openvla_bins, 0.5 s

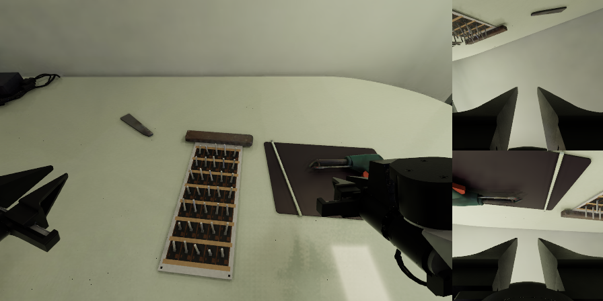R 217 57 411, -5 -26 96, -100 8 -3, 26. L -277 40 354, 29 -55 78, -90 -43 4, 26. Camera 476, 1 -69 -72

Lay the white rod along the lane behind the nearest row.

97 160 184 42 125 123 75 156 147 165 78 155 223 74
